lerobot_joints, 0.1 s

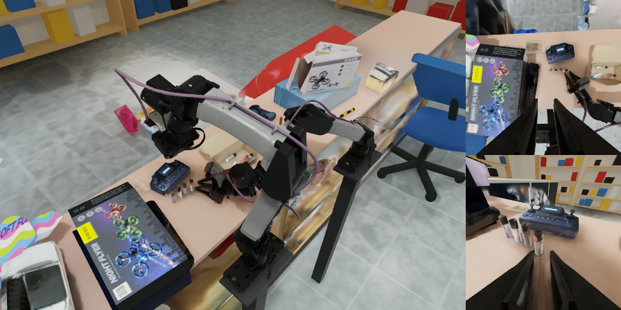R joints 68 150 89 44 41 9, 327 221 24, 87 44 -22, 46 -89 4, 23. L joints 12 75 90 -80 6 12, 273 352 294, 44 -1 -90, -2 -100 0, 23. Camera -289 714 857, 51 -55 -66, -73 -68 0
{"right_j1.pos": 68.4, "right_j2.pos": 150.3, "right_j3.pos": 89.4, "right_j4.pos": 43.7, "right_j5.pos": 40.5, "right_j6.pos": 8.6, "right_grip.pos": 25, "left_j1.pos": 12.5, "left_j2.pos": 74.9, "left_j3.pos": 89.6, "left_j4.pos": -79.5, "left_j5.pos": 6.0, "left_j6.pos": 12.4, "left_grip.pos": 26}

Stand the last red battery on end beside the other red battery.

{"right_j1.pos": 69.3, "right_j2.pos": 140.0, "right_j3.pos": 83.0, "right_j4.pos": 38.8, "right_j5.pos": 43.3, "right_j6.pos": 13.9, "right_grip.pos": 26, "left_j1.pos": 12.5, "left_j2.pos": 74.9, "left_j3.pos": 89.6, "left_j4.pos": -79.5, "left_j5.pos": 6.0, "left_j6.pos": 12.4, "left_grip.pos": 25}
